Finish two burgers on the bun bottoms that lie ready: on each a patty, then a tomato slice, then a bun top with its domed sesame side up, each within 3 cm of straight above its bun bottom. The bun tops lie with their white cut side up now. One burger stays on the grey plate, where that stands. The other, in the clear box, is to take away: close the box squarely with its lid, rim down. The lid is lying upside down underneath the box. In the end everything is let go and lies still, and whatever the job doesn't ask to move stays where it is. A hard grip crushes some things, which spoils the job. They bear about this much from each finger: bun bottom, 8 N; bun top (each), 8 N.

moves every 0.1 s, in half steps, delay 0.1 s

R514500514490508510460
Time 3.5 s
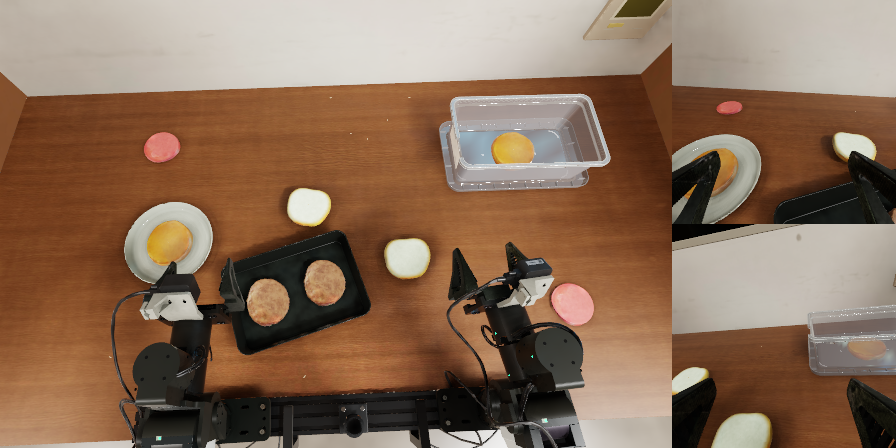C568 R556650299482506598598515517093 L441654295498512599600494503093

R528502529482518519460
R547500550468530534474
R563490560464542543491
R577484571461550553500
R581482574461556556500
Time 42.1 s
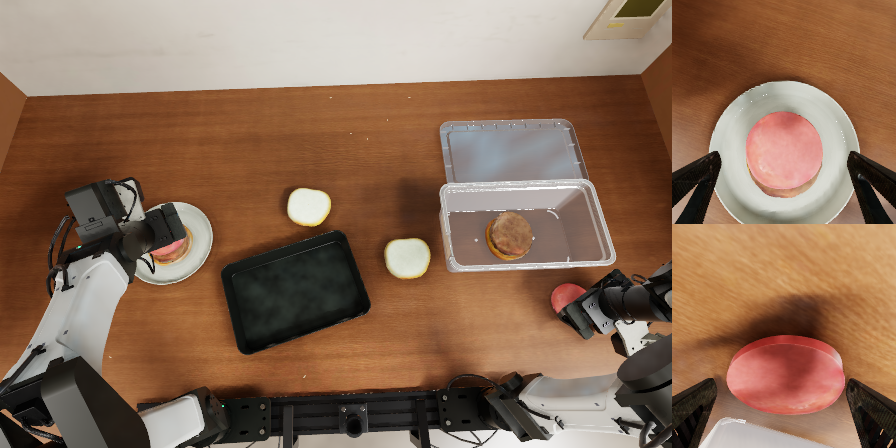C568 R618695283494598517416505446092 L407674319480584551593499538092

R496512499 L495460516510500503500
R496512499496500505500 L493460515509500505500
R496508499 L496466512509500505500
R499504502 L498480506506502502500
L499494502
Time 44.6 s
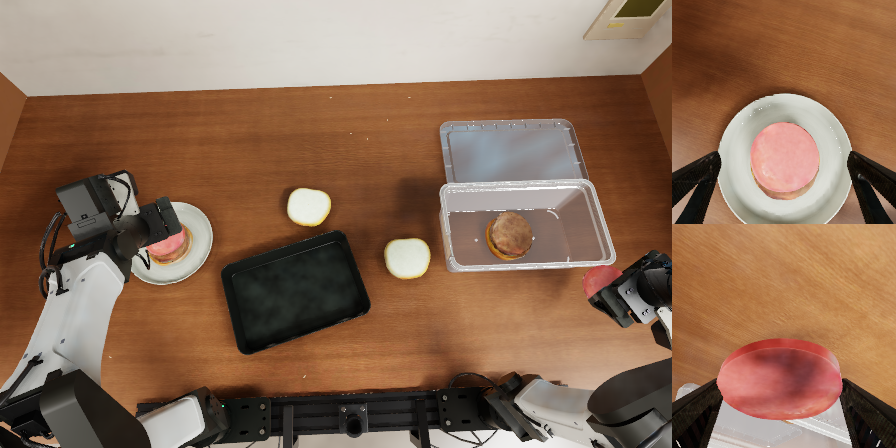C568 R617667286497598520418509444081 L407669321478581555593500537092

R445430576501434496500
R429462587497420498500
R426480587494414501500
R423484587494412501500
R425484589496410502500
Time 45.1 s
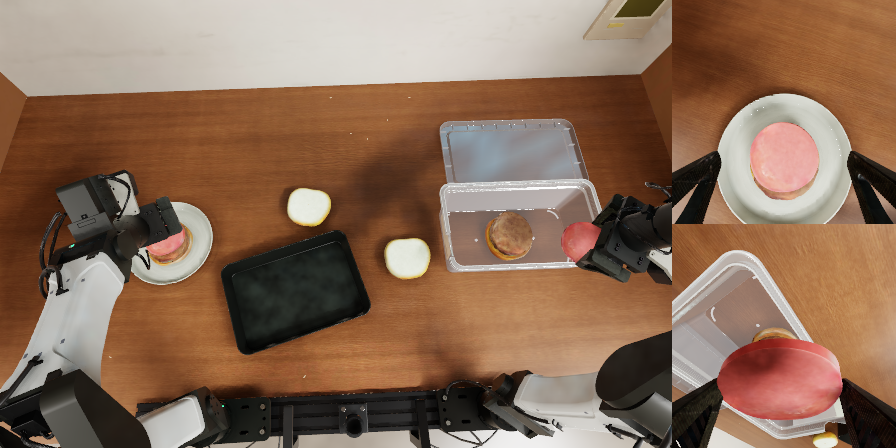C568 R604657304488598513452506412081 L407669321479581555593499537092

R430492582497414500500
R438500576499420502500
R458518551500442500500
R476530530501460498500
R493526509501478498500
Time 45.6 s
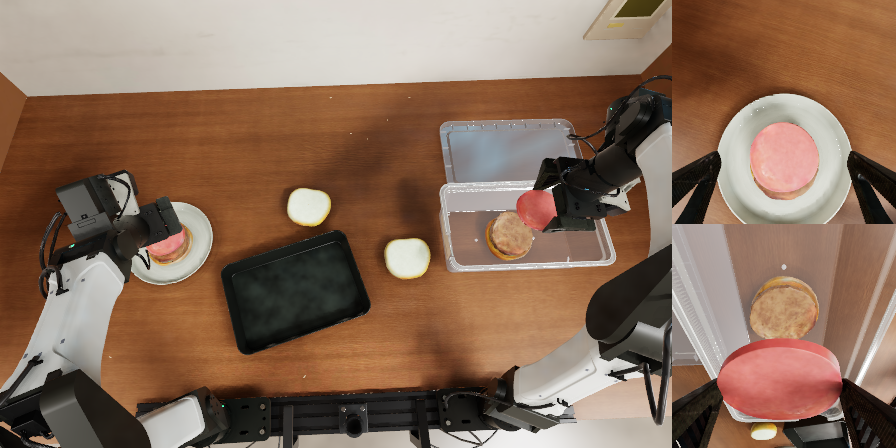C568 R590661321482598501500502400081 L407669321479581555593499537092

R498524496500488500500
R499518489497492500500
R499508489497494500500
R500500490
R500500490
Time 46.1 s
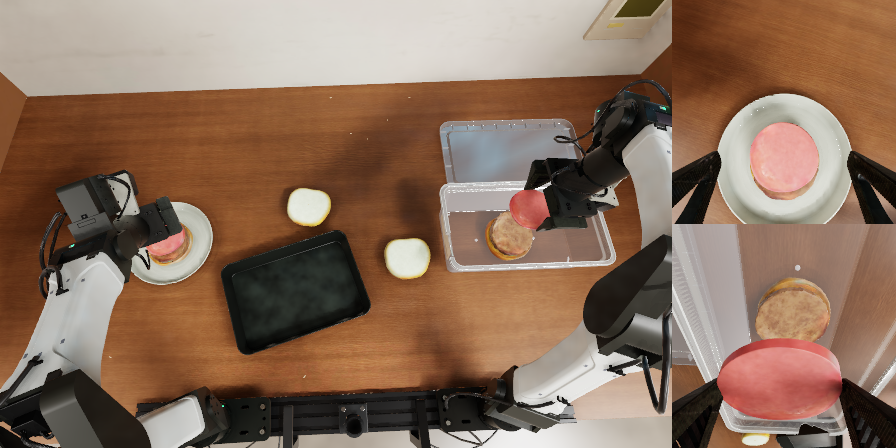C568 R589664322482598502506503400081 L407669321479581555593499537092

R500500490
R500500490
R499498492
R501496493
R501496496
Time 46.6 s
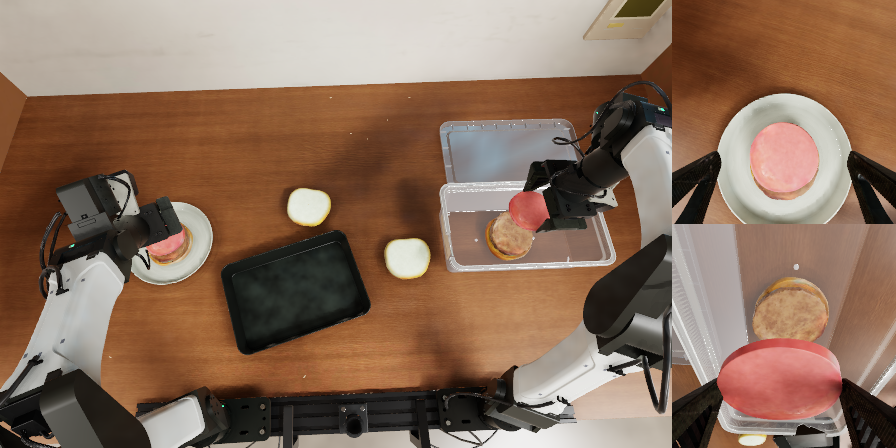C568 R589665322482598501508502400081 L407669321479581555593499537092

R501494496
R501494498
R501494498
R501494498
R501494498
R501494498
R501494498
R500494500
R500496500
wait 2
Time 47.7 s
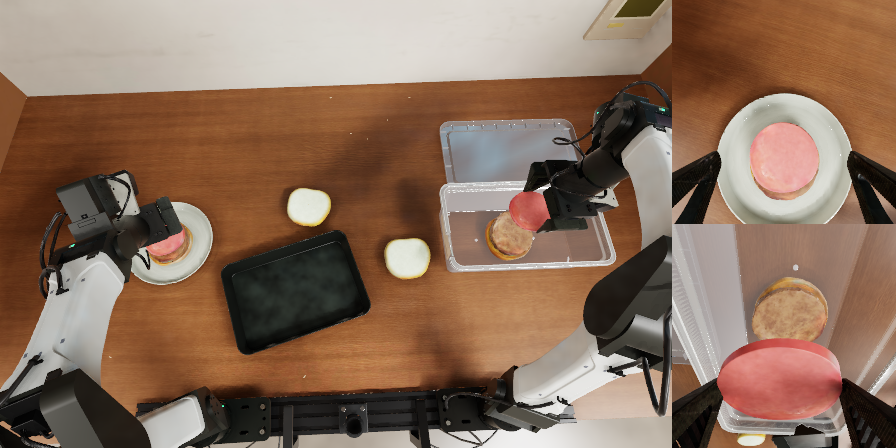C568 R589665322483598501509502400081 L407669321479581555593499537092

hold
R496518502
R495534503
R495568503
R493592505
R493592499
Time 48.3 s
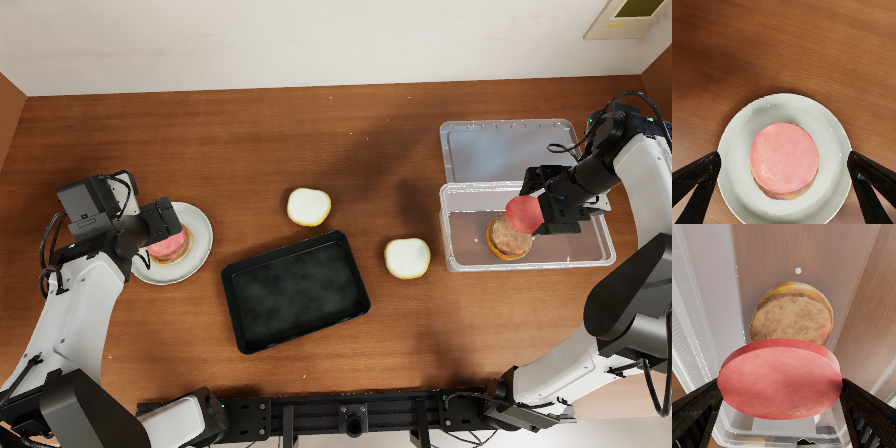C568 R589673322483599503509505400081 L407669321479581555593499537092

R494584498495502503500
R494568498493502502500
R495560496492502504500
R495544496492502504500
R496534499493502502500
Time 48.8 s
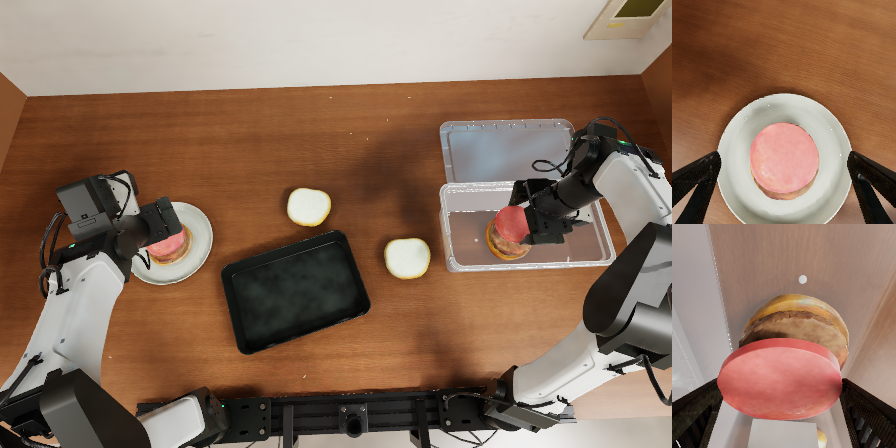C568 R589682321483599503509505400081 L407669321479581555593499537092

R497528500493502502500
R497526500495502503500
R497526500495500503500
R497526500495500503500
R496522499
R497512500
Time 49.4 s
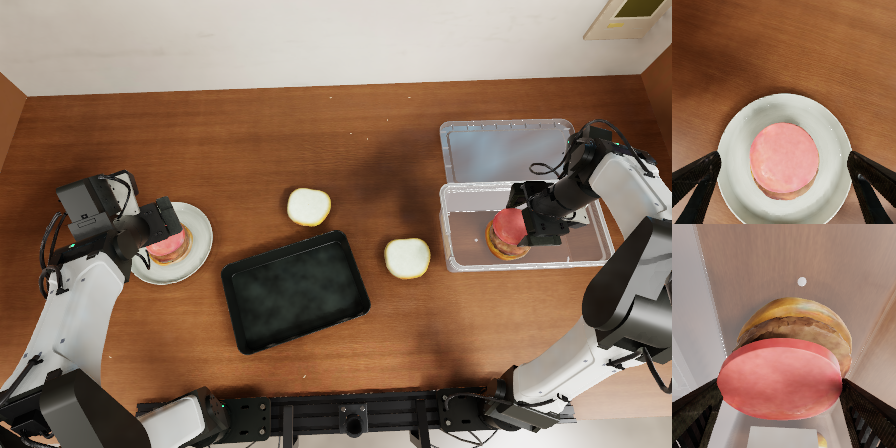C568 R589684321483598501508503400081 L407669321479581555593499537092

R496504502
hold
hold
R499500502500500500514
R499500502500500500511
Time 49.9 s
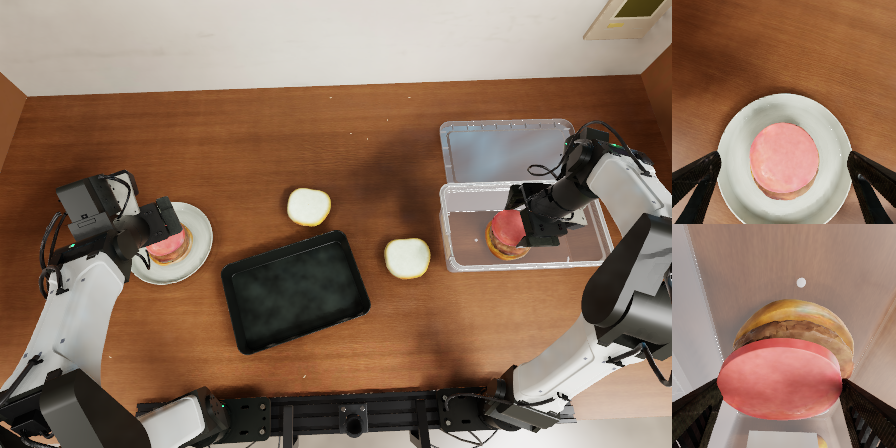C568 R588686321482598501508502400083 L407669321479581555593499537092

R499500502500500500507
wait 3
R502480504507500498500
R504462508512500494500
R503412510515498494500
R501364511519494492500
R489348511525470491500
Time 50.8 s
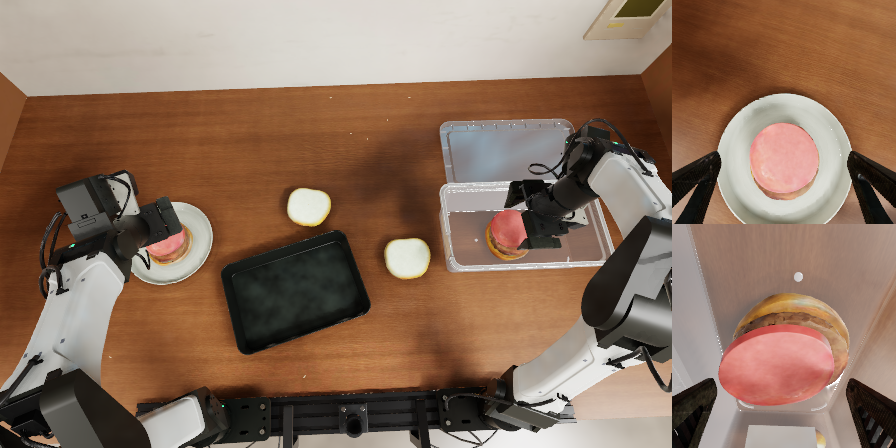C568 R588681321482598500508502400092 L407669321479581555593499537092

R477358510527446488500
R462406496523422487500
R458442492521408486500
R457464484517402485500
R456476475515400484500
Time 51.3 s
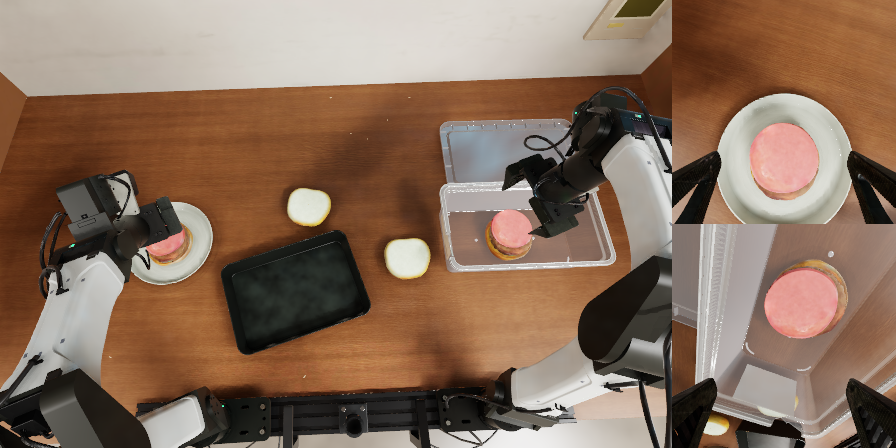C568 R579663322485599506550513414092 L407669321479581555593499537092

R455484470515398484500
R456486468514396483500
R459486475515396484500
R459486478518396484500
R459488478517396485500
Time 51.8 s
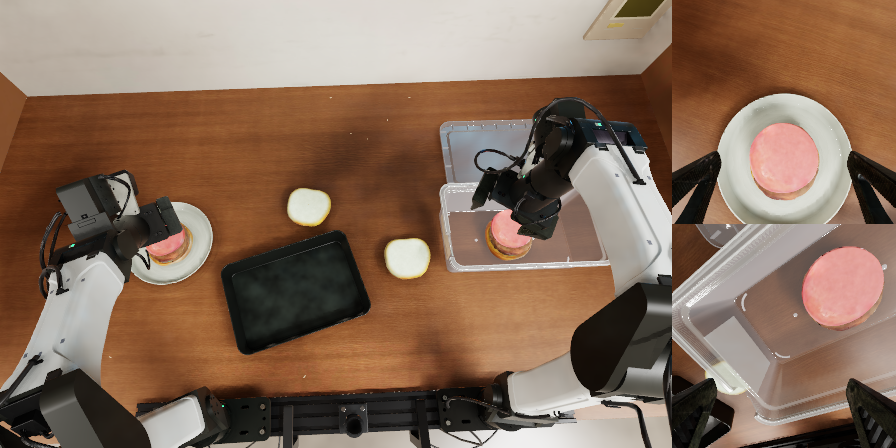C568 R569663317488599503589512456092 L407669321479581555593499537092

R459486475517396485500
R459488478517396485500
R459488478517396485500
R459488478517398485500
R459488478517398485500
